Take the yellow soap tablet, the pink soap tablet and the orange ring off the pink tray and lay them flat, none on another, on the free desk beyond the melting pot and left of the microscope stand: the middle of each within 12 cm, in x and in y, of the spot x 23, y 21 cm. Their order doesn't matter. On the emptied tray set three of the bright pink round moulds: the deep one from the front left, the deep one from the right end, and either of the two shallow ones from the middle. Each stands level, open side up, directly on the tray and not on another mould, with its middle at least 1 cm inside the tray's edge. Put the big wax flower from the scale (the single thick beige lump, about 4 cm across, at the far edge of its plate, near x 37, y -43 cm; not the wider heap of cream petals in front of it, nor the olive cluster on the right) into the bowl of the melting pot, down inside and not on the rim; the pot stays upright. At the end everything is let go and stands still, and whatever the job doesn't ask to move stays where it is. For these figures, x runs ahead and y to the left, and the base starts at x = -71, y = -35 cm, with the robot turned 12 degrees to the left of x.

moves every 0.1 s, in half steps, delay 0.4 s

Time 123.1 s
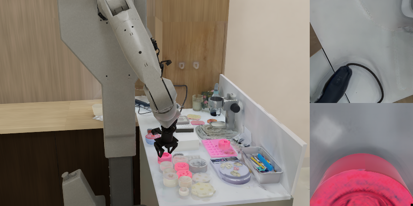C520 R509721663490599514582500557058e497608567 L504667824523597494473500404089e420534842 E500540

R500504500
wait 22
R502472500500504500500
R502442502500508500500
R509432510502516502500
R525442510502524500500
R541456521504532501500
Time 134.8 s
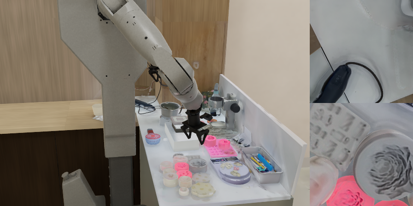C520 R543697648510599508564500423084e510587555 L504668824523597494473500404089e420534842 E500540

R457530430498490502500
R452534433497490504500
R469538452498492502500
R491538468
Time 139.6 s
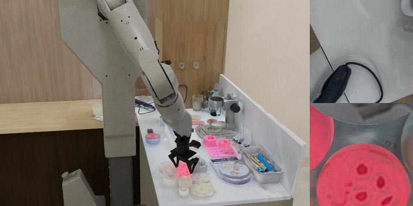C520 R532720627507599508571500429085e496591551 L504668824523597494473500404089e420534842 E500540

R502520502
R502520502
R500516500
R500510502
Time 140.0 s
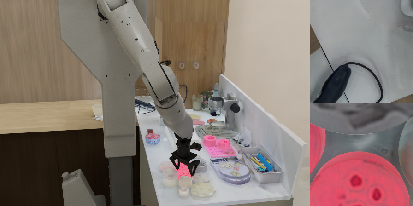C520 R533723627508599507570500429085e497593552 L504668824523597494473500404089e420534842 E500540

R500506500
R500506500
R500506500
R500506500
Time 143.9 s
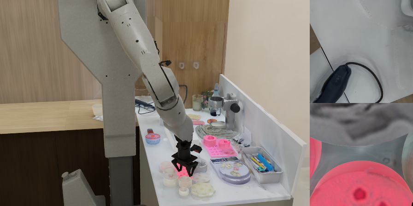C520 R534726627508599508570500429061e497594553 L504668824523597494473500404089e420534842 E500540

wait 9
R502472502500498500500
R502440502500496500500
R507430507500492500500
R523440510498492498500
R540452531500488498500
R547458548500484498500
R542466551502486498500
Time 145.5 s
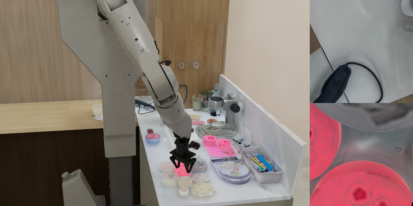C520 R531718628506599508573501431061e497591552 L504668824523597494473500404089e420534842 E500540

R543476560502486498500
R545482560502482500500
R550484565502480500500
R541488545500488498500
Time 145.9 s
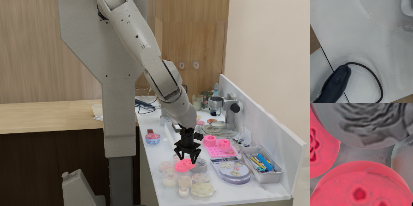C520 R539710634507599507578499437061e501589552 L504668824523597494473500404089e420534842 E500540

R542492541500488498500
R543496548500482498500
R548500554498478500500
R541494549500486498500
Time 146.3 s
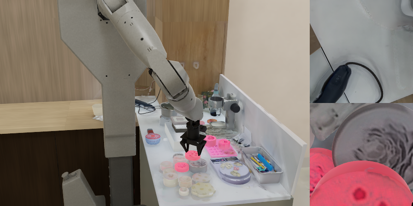C520 R546706646506599510585500447061e508591557 L504668824523597494473500404089e420534842 E500540

R548490552503486496500
R549498549500482498500
R554504553500480500500
R543496548500488498500
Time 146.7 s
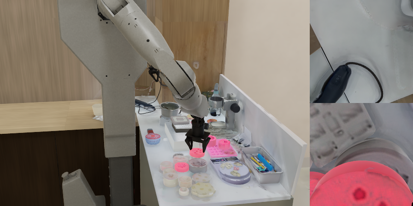C520 R552707654503600509591501457061e515593564 L504668824523597494473500404089e420534842 E500540

R544496552501488496500
R546506550500484498500
R549512557500480500500
R539500549502486498500e518518539
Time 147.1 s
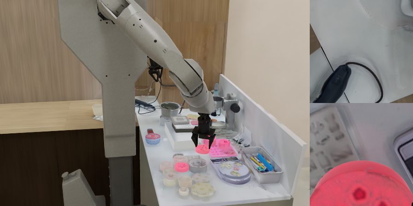C520 R561706663503599510595500469061e525593574 L503668824523597494473500404089e420534842 E500540

R543502550503488496500e511526542
R541520545500488498500
R529542543495484503500
R521520542500490500500
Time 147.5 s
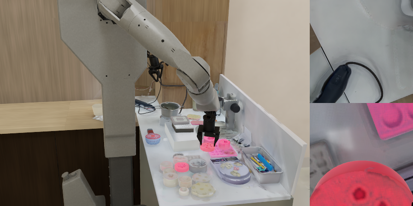C520 R567708671502599510598501479061e531594582 L503668824523597494473500404089e420534842 E500540

R530512541503494496500e498528536
R532520530502494498500e491532533
R518536513500496500500
R489544506
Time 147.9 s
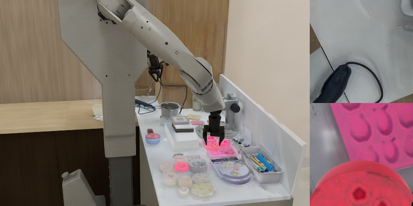C520 R573712679501600510599501488061e534598592 L503668824523597494473500404089e420534842 E500540

R487536506
R497526506
R502522500500498500500e480528509
R504518501e479528507
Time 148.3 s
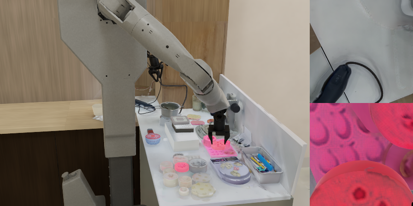C520 R577717682502599511600500490061e533601598 L503668824523597494473500404089e420534842 E500540

R498520502
R486528500
R492522501
R498512502500500500524
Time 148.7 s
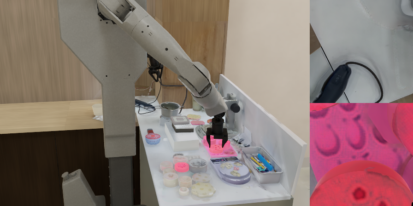C520 R580719683502599511600499491061e532604600 L503668824523597494473500404089e420534842 E500540

R500506502500500500524
R502504500500500500516e491512503
R502504500e492512501
R498506500
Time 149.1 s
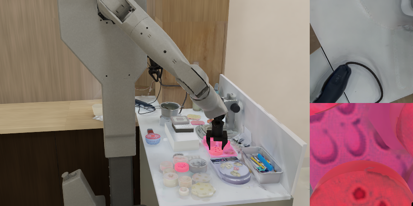C520 R577723683501599511600500491075e530607601 L503668824523597494473500404089e420534842 E500540

R496506499
hold
hold
hold
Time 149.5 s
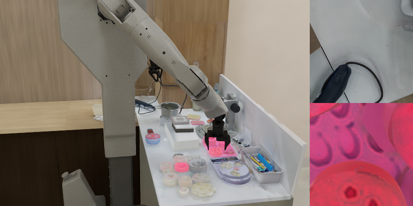C520 R578723683501599511600500491083e529607601 L503668824523597494473500404089e420534842 E500540

hold
hold
R500504498
R498504500
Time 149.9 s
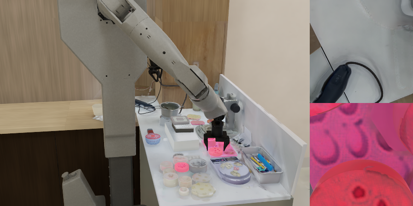C520 R577723683501599511600500491083e529607601 L503668824523597494473500404089e420534842 E500540

R500504500
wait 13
R501472496
R499440492
R503430480500506500495
R522434467498512500495
R530438440496522499490
R533440420494530501490
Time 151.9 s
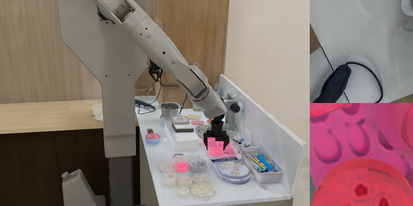C520 R575717683500599511600501492082e529605597 L503668824523597494473500404089e420534842 E500540

R532452414496532501490
R527472419496530501490
R519482432495524503492e530440462
R525478433493524503500e531440469
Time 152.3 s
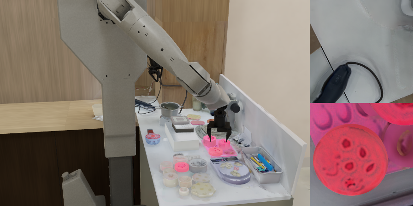C520 R583702674503600509597500475069e530599588 L503668824523597494473500404089e420534842 E500540

R553462438496526497500
R556464442499524496500
R540486432496524499500
R528504426495524503500
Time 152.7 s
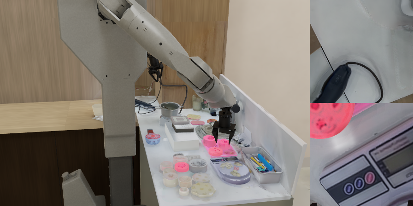C520 R583702660500600504592502460059e531592580 L503668824523597494473500404089e420534842 E500540

R521514435495518503500
R523520447498516502500
R517530458498512502500
R507530471498508502500
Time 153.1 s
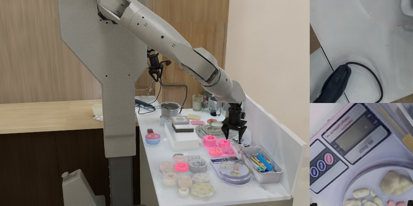C520 R593695651502600504584500446059e534585576 L503668824523597494473500404089e420534842 E500540

R500530490
R496532501
R495530505
R495526503502502500500
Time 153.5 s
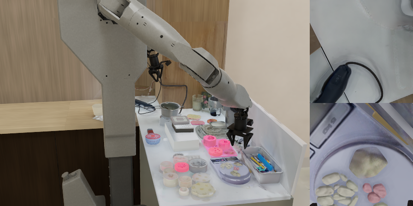C520 R598699640502600500578498438059e533586576 L503668824523597494473500404089e420534842 E500540

R496522497
R495524495
R496522497
R499520504
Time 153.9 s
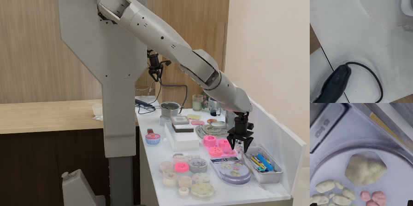C520 R597704641502600502578500438059e533588578 L503668824523597494473500404089e420534842 E500540

R497516506
R496510501
R496506499
R496506497
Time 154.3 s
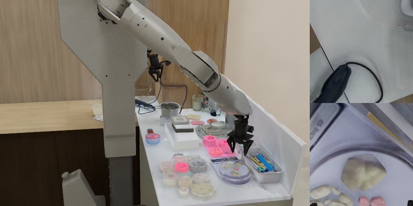C520 R598706641502600502578499437059e533589578 L503668824523597494473500404089e420534842 E500540

R496506497
R496506497
R496506497
R498506500
R498504500
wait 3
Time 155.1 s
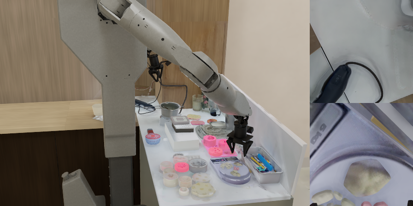C520 R597707641502600502578500437059e533589579 L503668824523597494473500404089e420534842 E500540

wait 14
R502510500
R502516500
R500520500
R499522504
R499520506
R501520506
R501518504
R501520504
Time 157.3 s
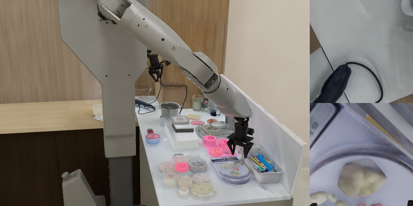C520 R598710640502600502578500437059e533590580 L503668824523597494473500404089e420534842 E500540

R499516504e492520511
R499518504e492522511
R495522505
R493524503
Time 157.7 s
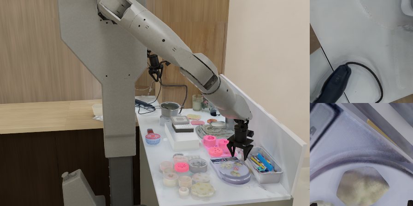C520 R598713640502600502578499437059e533592582 L503668824523597494473500404089e420534842 E500540

R499520506
R499520506
R499520506
R499520506
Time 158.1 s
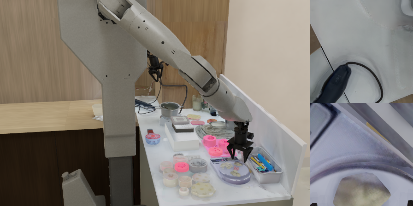C520 R598715640502600502578500437059e532594583 L503668824523597494473500404089e420534842 E500540

R499520506
R499516506
R499514506e494518511
R501512504e492518509
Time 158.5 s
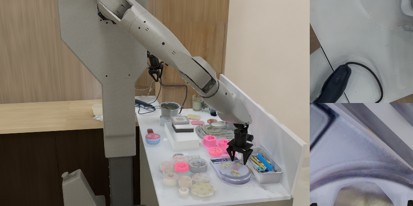C520 R598718640502600502578500437059e532595585 L503668824523597494473500404089e420534842 E500540

R496516501
R500500500
R500500500500500500500
hold
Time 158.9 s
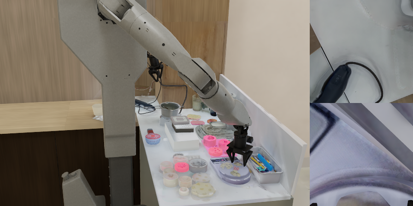C520 R598719640501600502578501437059e531597586 L503668824523597494473500404089e420534842 E500540

hold
hold
R500500500
R500500500500500500495
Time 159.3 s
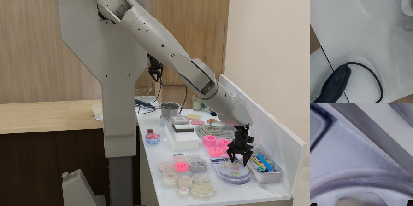C520 R598719640501600502577500437059e531597586 L503668824523597494473500404089e420534842 E500540

R500502500500500500495
R502502500500500500490
R502502502500500500490
R502502502500500500490
R500504502500500500490
R500504502500500500490
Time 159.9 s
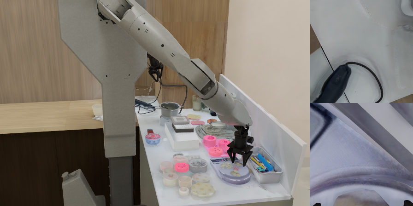C520 R598719640501600502577501437048e531597586 L503668824523597494473500404089e420534842 E500540

R500504500500500500490
R502502500500500500495
R500504500500500500495
R500504500500500500495
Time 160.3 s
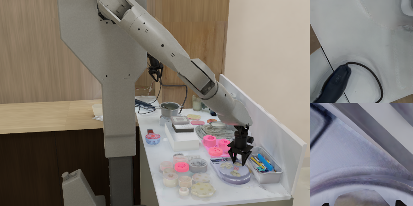C520 R598719640501600502577501437043e531597586 L503668824523597494473500404089e420534842 E500540

R500504500500500500505
hold
hold
hold
